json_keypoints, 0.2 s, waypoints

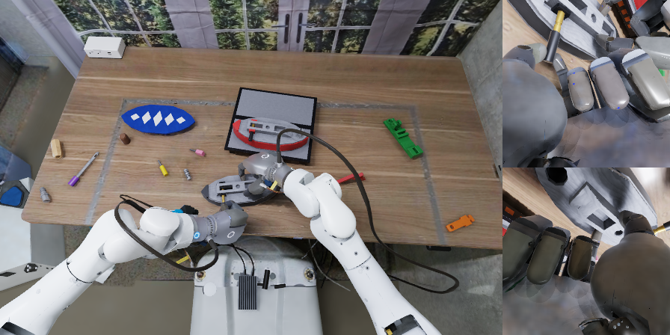R 433 19 61, -15 22 -96, -98 -12 13, 27, tips -66 -145 226, -66 -185 228, -31 -144 132, -12 -150 120, 3 -158 114. L 353 80 49, 73 16 -67, 7 -99 -15, 9, tips -61 155 217, -61 172 218, -29 146 128, -12 151 120, 5 160 111. Camera 121 -9 855, 42 1 -91, 0 -100 -2
{"right": {"points": [451.8, -7.7, 176.7, 456.6, 21.4, 58.0, 410.0, 15.9, 64.2], "thumb": [-66.4, -145.5, 226.5], "index": [-66.0, -184.5, 227.7], "middle": [-31.1, -144.4, 131.6], "ring": [-12.2, -150.1, 119.5], "little": [2.7, -158.0, 114.4]}, "left": {"points": [265.9, 61.3, 129.1, 354.2, 65.6, 46.6, 352.0, 94.3, 51.0], "thumb": [-60.9, 154.9, 217.3], "index": [-61.0, 172.3, 218.2], "middle": [-29.2, 145.9, 128.5], "ring": [-11.5, 151.3, 120.5], "little": [4.6, 160.3, 111.3]}}

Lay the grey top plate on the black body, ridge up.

{"right": {"points": [451.6, -7.6, 176.7, 443.0, 19.9, 59.8, 423.3, 17.6, 62.4], "thumb": [-66.6, -145.2, 226.6], "index": [-66.0, -184.4, 227.6]}, "left": {"points": [276.0, 62.6, 130.1, 363.9, 71.2, 48.3, 362.5, 90.9, 51.3], "thumb": [-61.0, 154.7, 217.5], "index": [-61.1, 172.4, 218.3]}}
